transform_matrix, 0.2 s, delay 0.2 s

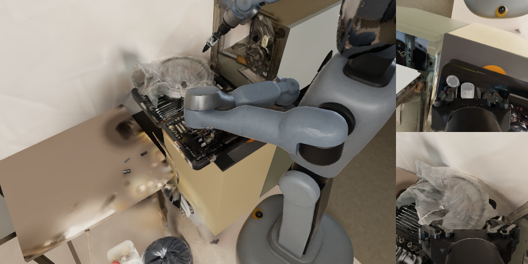R 656 -213 224, 54 9 -84, 14 -99 -1, 103. L 307 -124 21, 38 -20 -90, 4 98 -20, 45. Camera -38 734 941, 42 -52 -75, -78 -62 -1
right matrix: 0.829 0.144 0.540 0.656 0.112 -0.990 0.091 -0.213 0.547 -0.015 -0.837 0.224; gripper: 0.103
left matrix: -0.925 0.045 0.378 0.307 -0.035 0.979 -0.201 -0.124 -0.379 -0.199 -0.904 0.021; gripper: 0.045

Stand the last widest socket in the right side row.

left matrix: -0.926 0.049 0.375 0.309 -0.027 0.981 -0.194 -0.123 -0.377 -0.190 -0.907 0.019; gripper: 0.000
